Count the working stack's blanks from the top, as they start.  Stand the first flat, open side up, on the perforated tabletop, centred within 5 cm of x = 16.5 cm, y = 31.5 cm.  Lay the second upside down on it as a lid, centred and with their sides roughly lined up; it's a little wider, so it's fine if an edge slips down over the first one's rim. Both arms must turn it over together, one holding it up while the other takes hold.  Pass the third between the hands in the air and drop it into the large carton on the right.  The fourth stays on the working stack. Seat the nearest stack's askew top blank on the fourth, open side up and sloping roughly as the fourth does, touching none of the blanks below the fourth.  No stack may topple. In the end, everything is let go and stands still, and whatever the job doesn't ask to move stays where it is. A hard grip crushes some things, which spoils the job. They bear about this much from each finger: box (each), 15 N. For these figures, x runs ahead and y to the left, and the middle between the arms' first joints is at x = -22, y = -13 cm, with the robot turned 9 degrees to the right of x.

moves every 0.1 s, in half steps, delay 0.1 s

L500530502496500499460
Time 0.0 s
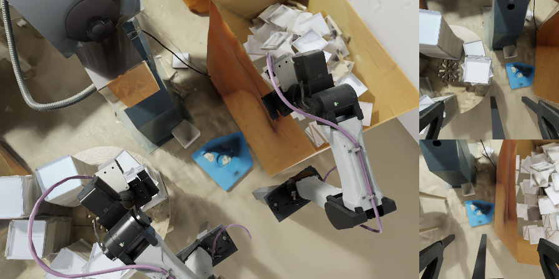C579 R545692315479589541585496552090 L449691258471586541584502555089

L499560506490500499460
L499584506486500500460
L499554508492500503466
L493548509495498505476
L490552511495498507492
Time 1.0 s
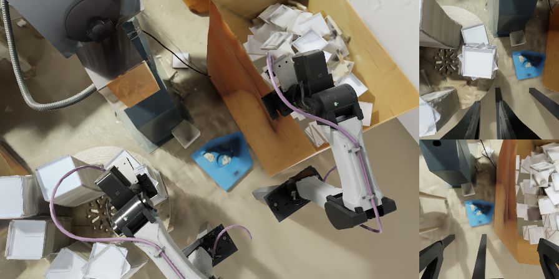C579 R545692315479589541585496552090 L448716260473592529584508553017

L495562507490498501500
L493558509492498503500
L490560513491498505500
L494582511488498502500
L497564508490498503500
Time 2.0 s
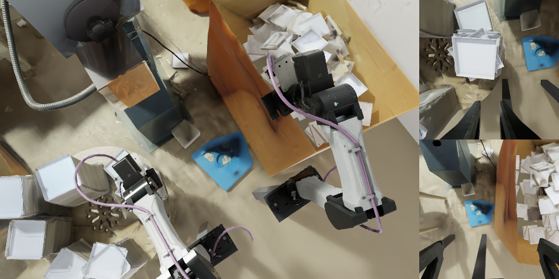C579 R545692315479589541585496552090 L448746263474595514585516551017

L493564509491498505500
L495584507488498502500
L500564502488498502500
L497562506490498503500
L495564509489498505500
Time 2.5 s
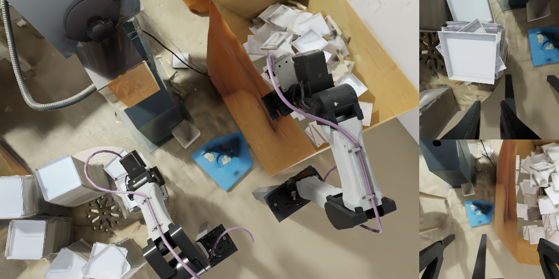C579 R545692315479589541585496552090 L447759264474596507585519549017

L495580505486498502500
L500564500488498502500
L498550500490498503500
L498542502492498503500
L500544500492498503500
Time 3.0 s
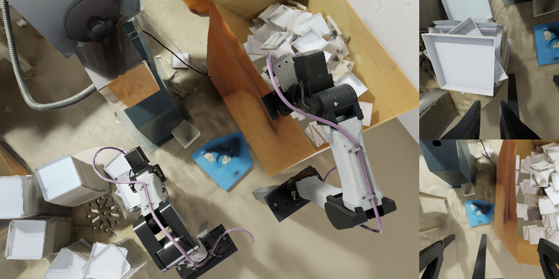C579 R545692315479589541585496552090 L446771266473596502585523548017

L500538498492498503500
L498528500494498503500
L500524500494498501500
L500524498492498501500
L500520500492498501500
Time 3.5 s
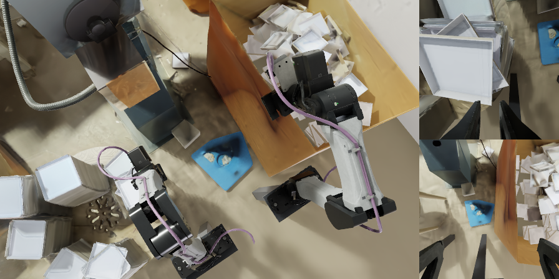C579 R545692315479589541585496552090 L446778266473596499584524548017

L500518502494498501500
L500518502494498501500
L500512500
L500508498
hold
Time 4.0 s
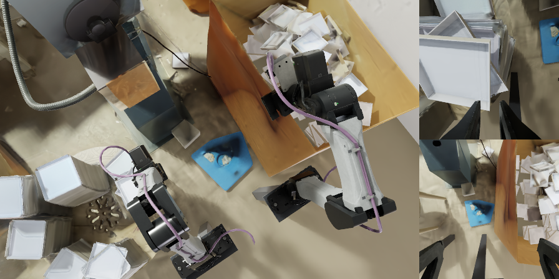C579 R545692315479589541585496552090 L446782266473596497584525547017

hold
hold
hold
L503502496
L505502493
L505502493
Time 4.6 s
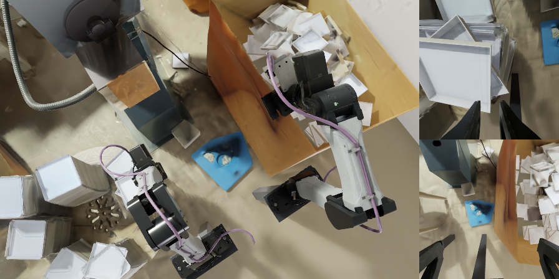C579 R545692315479589541585496552090 L446782267472596497584526548017

L503502492
L503502496
hold
hold
hold
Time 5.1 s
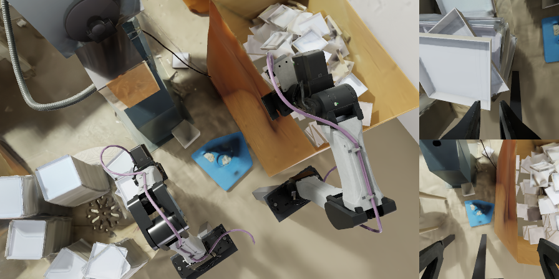C579 R545692315479589541585496552090 L446782266472596495584527547017

hold
L499522490
L501544478504502499500
L499550478
L496544483
L488532502506504501500
L487526508508504501500
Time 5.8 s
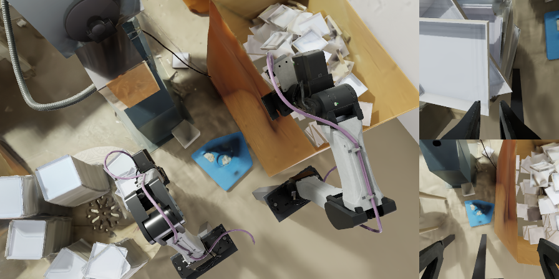C579 R545692315479589541585496552090 L447789263473596494584527547017

L489528505506504499500
L490528503506502499500
L494518503
L495510505506502499500
L497502508506504499500
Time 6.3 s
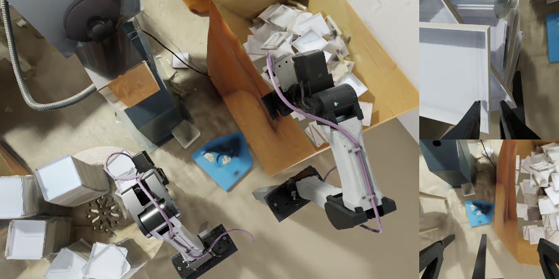C579 R545692315479589541585496552090 L446794262473596494584527547017

L497502506
L499502504
hold
L500502502502502498488
L502502498502500498488
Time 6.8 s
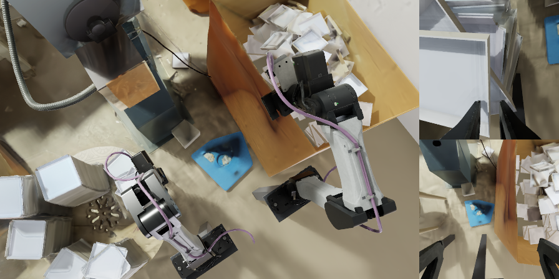C579 R545692315479589541585496552090 L445794263472596496584526547013

L503502496
L503502496
hold
hold
hold
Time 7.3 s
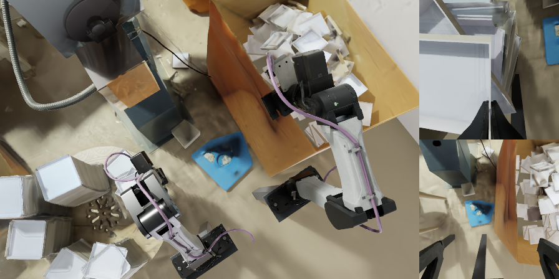C579 R545692315479589541585496552090 L445794264473596498585525547001

hold
L503478494
L503454494
L503432494
L500416500
L500438500
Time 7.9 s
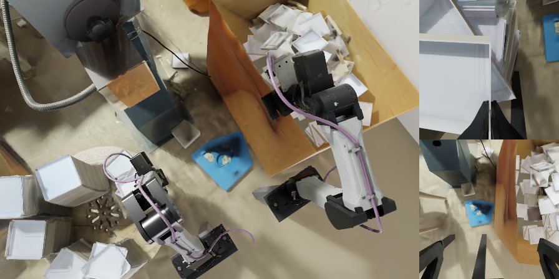C579 R545692315479589541585496552090 L446789262473596497585525547001

L503466494
L505488493
L503492494
L500490498
L500490500
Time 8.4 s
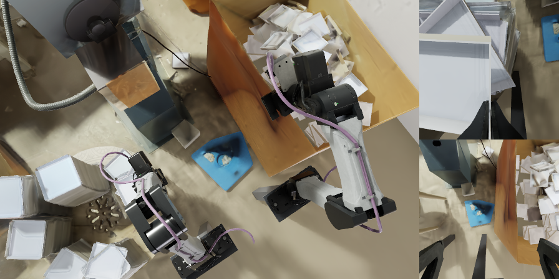C579 R545692315479589541585496552090 L446784262473596497585525547001

L498490502
L497490504
L495492505
L497496504
L497498504
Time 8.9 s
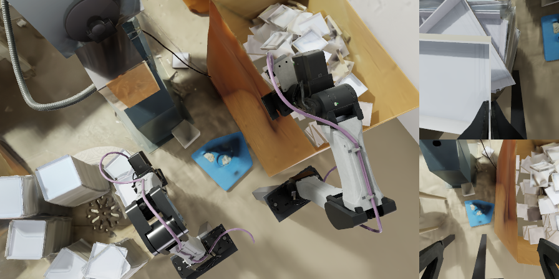C579 R545692315479589541585496552090 L446783262473596497585525547001

hold
hold
hold
hold
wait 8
R477516491496496499460 L476502483496506497500
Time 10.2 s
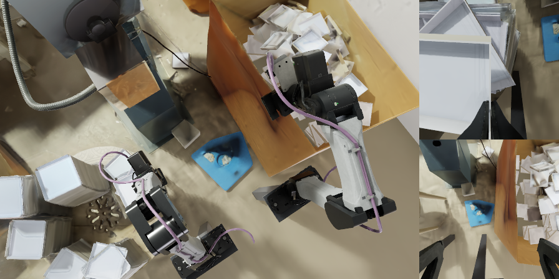C579 R545692315479589541585496552090 L446783262473596497585525547001

R454534482494492499460 L454502467493510495500
R435550473492490499460 L436502453491514491500
R452536481494496499468 L457506464493514491500
R456530486498500502477 L465514463492520487500
R449530487498500502493 L468520457488522484500
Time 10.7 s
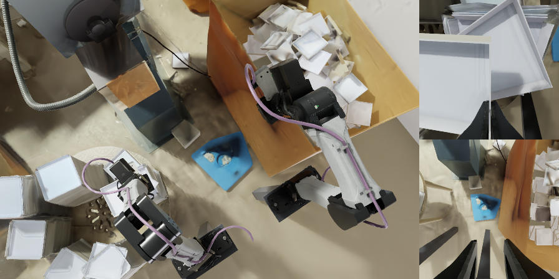C579 R536699310477591534581499559022 L434781256473596496585526546001

R436544479494496499500 L456522452488524482500
R453532487 L470522457490518484500
R453536491494500499500 L471522460490520484500
R449542489494500499500 L472522458488522482500
R434552479492496499500 L458522454488522482500
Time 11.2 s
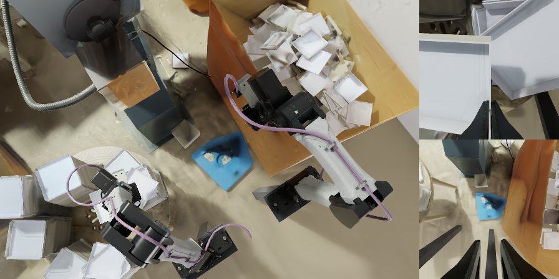C579 R526705306475592529577501563019 L424781249477597493590524537001

R450542485494498499500 L471522460490518484500
R451540489494500499500 L474522458490518483500
R445540488494498499500 L474524456489520480500
R434550481492496499500 L460524452489522480500
R450542485494498499500 L474524458492518483500
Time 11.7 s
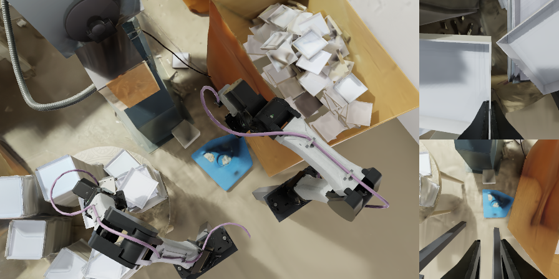C579 R514713301474594523573503568019 L413781241481598491593521528001

R450542485494498499500 L477530459491518481500
R444542482494496499500 L477538459489520480500
R433552477492494499500 L464544455489520480500
R450544483492496497500 L479538461490516483500
R450544483492498499500 L487554462490514483500
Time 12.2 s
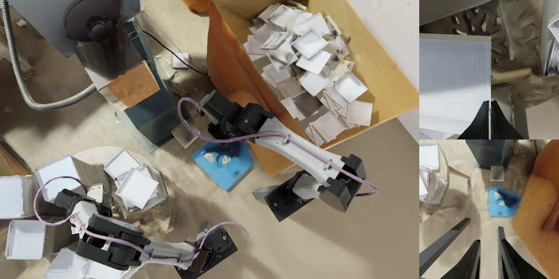C579 R503722297474595518569505572019 L401783234485598488596517520001

R444544480492496499500 L492570469490514483500
R431552472490492499500 L488590470492514483500
R444540478492494501500 L499574476494512485500
R442534482492496503500 L505578480495508489500
R436530481493496505500 L504584488497506494500
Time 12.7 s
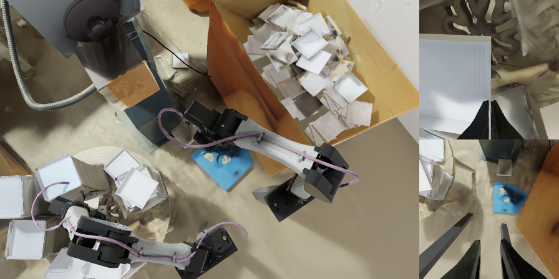C579 R494731293476597511566507575019 L397793228490598485598512514001

R423540475492492503500 L501600494499504496500
R439532477492494503500 L507586495
R438530479492494503500 L509586495
R434530479492494503500 L503586496
R421540473490492503500 L500600498
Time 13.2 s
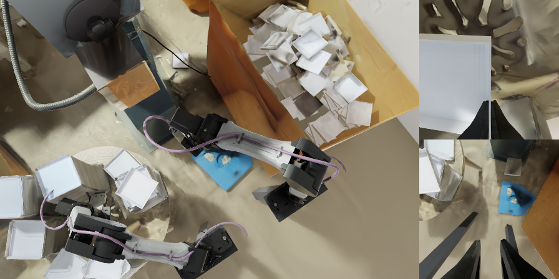C579 R484739289476597506562510578019 L396805228492598484599510512001

R441534476492494501500 L509586495
R443536474490494501500 L513572494
R439536475490492501500 L509558495
R423544471490490501500 L503560496
R443538472490492501500 L508554497
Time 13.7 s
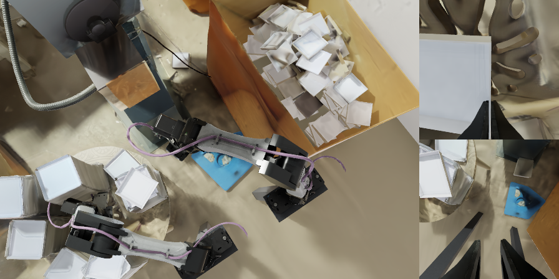C579 R472746285475597500557514581019 L395816227491598485599511513001

R448538471490492499500 L514550498
R443538472488494498500 L518546500499504496500
R427546470488492498500 L514546502
R450542469488492496500 L516544504
R457546464489492494500 L518538504499504494500
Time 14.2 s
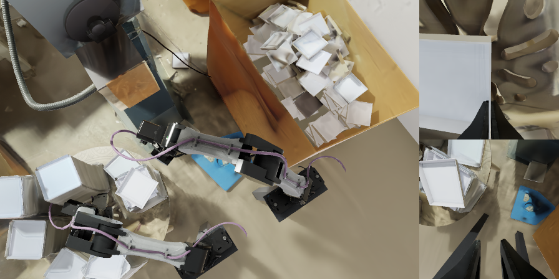C579 R459754281475597495552518583019 L393821226490598485598512513001

R454546465488492496500 L519532507499504494500
R438552465488490496500 L519530507499504494500
R458546468489492494500 L521530507499504494500
R466554467489494492500 L521530507499504494500
R472562466489494492500 L521528507499504494500
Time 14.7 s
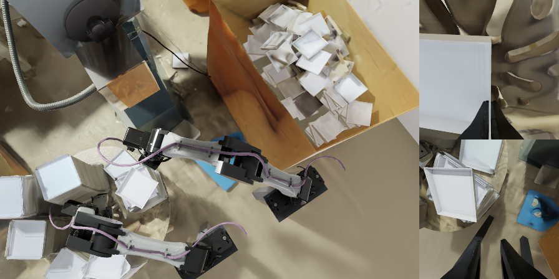C579 R448762277474596489547522585019 L393822226490598484598512514001

R463574465489494492500 L519520509
R476564468491496493500 L513510508
R484570470493498493500 L511506508500504498517
R488572472495500495500 L511506508500502498517
R477584475 L511504508500502498510
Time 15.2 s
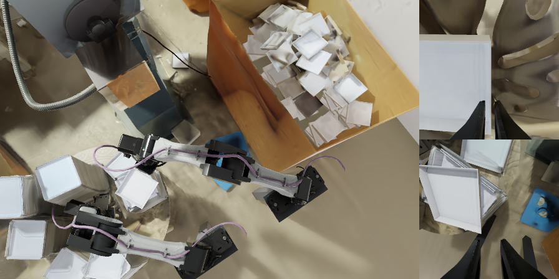C579 R443773273477596485545524586019 L394825226492598484599511513013

R481570477 L507502505
R488546482 L504490501
R493518489 L501478496
R491502493 L501454494500498500512
R495504493 L495430495502498502512
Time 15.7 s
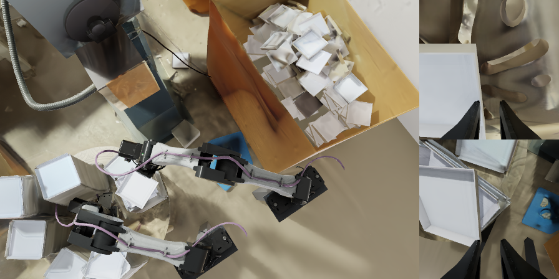C579 R441783271478596485545524586018 L398826227494598484599508511021

R497504494 L490408497501498504507
R499506492 L476396497503496508500
R501506492 L467398491503494510500
R505510493 L469424488503492508500
R505512493 L478436485501492506500
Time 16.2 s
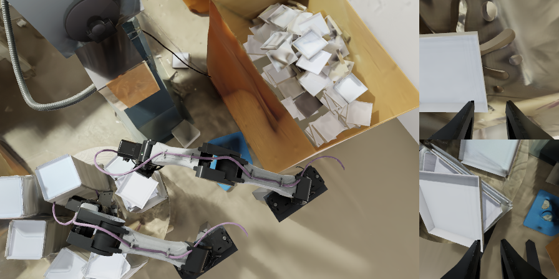C579 R439782271477596484545525586018 L400815229494598484599508509030

R505510495 L482442481501492504500
R504504499 L482438483501492504500
L478436485501492506500
L476438485501492506500
L482444483501492504500
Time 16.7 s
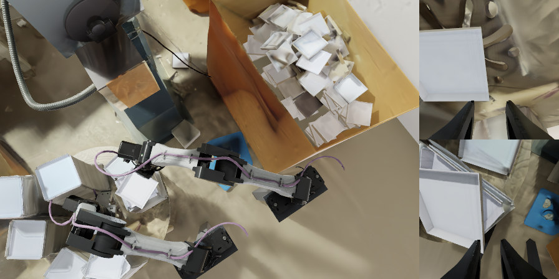C579 R440783270477596484545525585018 L400811229494598484599508509030

L482446481501492504500
L484446482501492504500
L482450481501492506500
L480454481501492506500
L480458481501492506500
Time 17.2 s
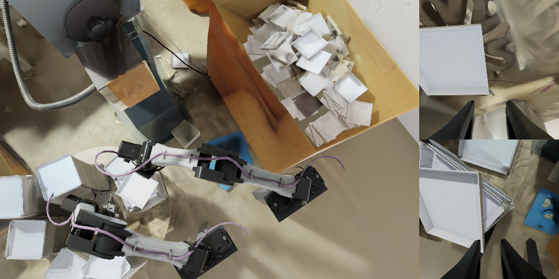C579 R440784270478596484546525585018 L400808229494598484599507508030

L480462481501492506500
L478462483501492506500
L478460483501492506500
L478464485501492506500
L484478486501494504500
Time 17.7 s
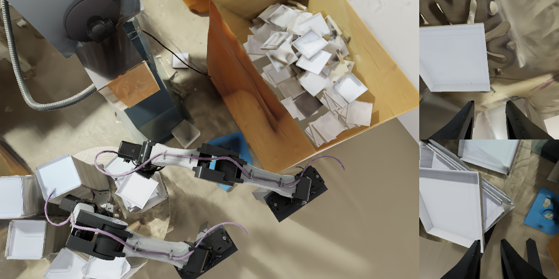C579 R440784270478596484546525585018 L399804229493598484599508509030

L494494487
L503504492
L504504499
L502504500
L502504500
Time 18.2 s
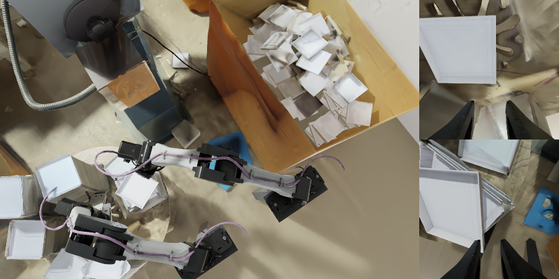C579 R440784270478596484546525585018 L397802227492598484599510511030

L502504500
L502504500
L502504500
L502504500
L502504500
L502504500
hold
R494514483500500502500 L502504498
R488530468497502504500 L502504498
R486536468 L502504500
R482536471
R483542479
R490550486
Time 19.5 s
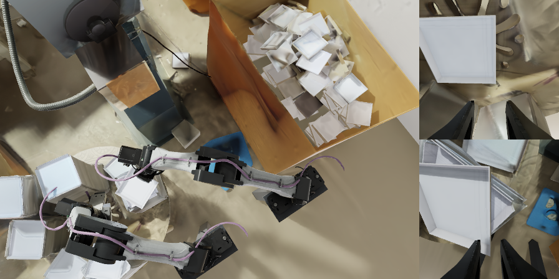C579 R439786267477596483546526585018 L397802227492598484599510512030

R489552490
R485544490
R481528489
R483518490
R485514492
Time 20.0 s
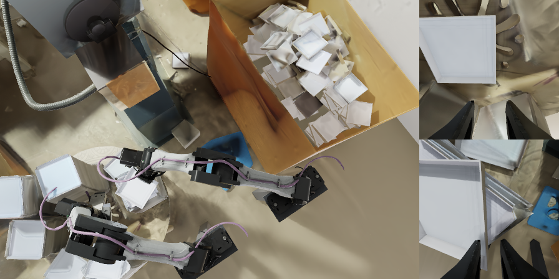C579 R439792266478596483547526585018 L397802227492598484599510512030

R487514492
R489516492
R491516493
R493516493500500502487
R495510495500500500487
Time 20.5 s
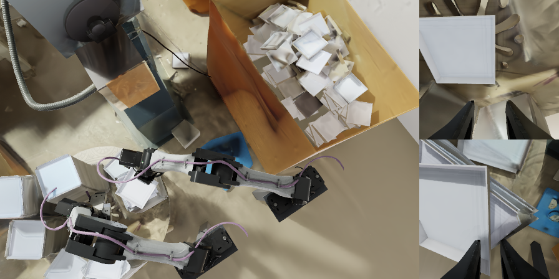C579 R438793265477596483546526585014 L397802227492598484599510512030

R496504499
hold
hold
hold
L500470500505494495500
L500440500507488491500
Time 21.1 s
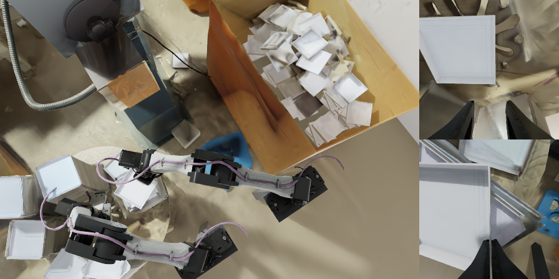C579 R437793265476596483546526585002 L397802227492598484599510512030

L500410502512484488500
L491414505511486491500
R505486497496500501500 L486396510513484494500
R505472493491500505500 L490388513516484490500
R507458491489502507500 L498378512518482486500
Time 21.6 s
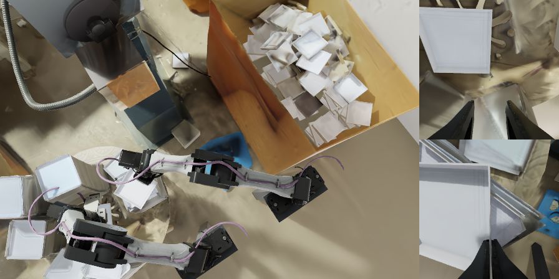C579 R437794265476596482546527585002 L398794227501599487598502520030

R505456495491502507500 L501398510514486490500
R499444494486504512500 L511396510516482488500
R491432493479504519500 L520394515516480484500
R489422490475504523500 L522382517519478482500
R480424497472506530500 L529374524523474481500
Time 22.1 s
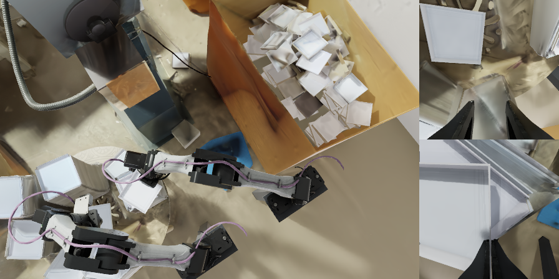C579 R442793261478594474547534582002 L398780227510599494595492530030

R478430499469508534500 L543372528523472479500
R478438499471508532500 L548388529521474481500
R476444495469506532500 L562402535521474479500
R473444492469506534500 L571408540523472479500
R473442494471506534500 L569418540523474481500
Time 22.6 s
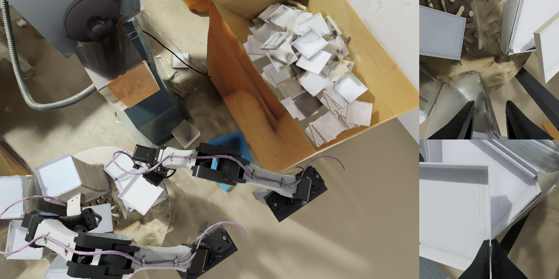C579 R444790259467585459547552571002 L403765231521598507588478543030

R474440496471506534500 L577424541523474479500
R472438496469506536500 L581430545523472479500
R472436498471506536500 L580436547523474479500
R474436498473504535500 L576436549523474481500
R474436500475504535500 L566438549522478485500
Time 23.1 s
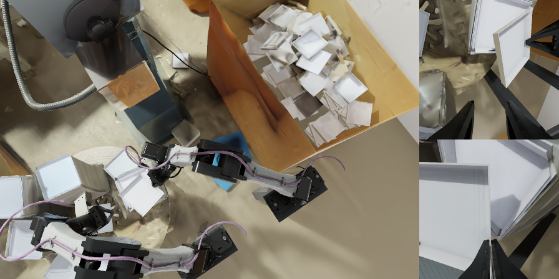C579 R445790257457572446544569557002 L416756236531593520576463554030

R474438500477504533500 L560444545520480487500
R477442503480504530500 L549448541517482490500
R477446503484502526500 L541452536515486492500
R479450507491500523500 L526458528513490496500
R486456502480502526500 L513464522512494500500
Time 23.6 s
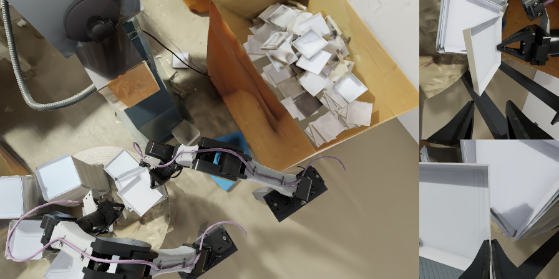C579 R444787256449560439539580546002 L426752241536588530566453559030

R494462497470504528500 L508468517510496501500
R501468494461506531500 L506470515508498501500
R501474492459506535500 L506470513508498503500
R501476496468504530500 L504470513508500503500
R499468496469504532500 L505474511508500503500
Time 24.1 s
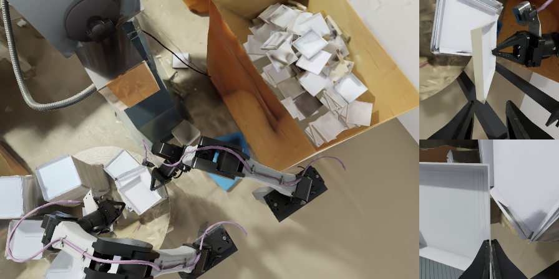C579 R445786254440543432532590529002 L426750242536588533564452560030

R494458497467504536500 L505482509
R494458499473504533500 L506492503
R500464502485502524500 L506498501
R497458508493500519500
R495456509500500518500
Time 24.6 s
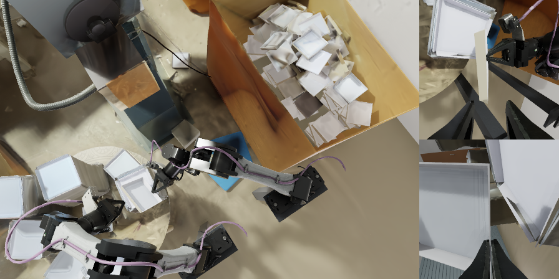C579 R446786253435525429524596511001 L427747243535587535564451558030

R497466510502500516500
R499472510502500514500
R499476510503500510500
R497482508503500508500
R497486504
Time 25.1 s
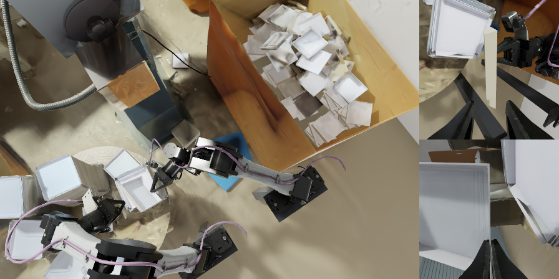C579 R446783254433520428518598511001 L427747243535587535564450558030

R496488501
R496490501
R496490501
R496490501
R496492501
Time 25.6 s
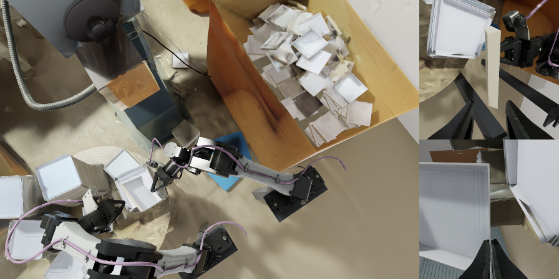C579 R446782254433520428517598511001 L427747243535587535564450558030

R498496500
hold
hold
hold
hold
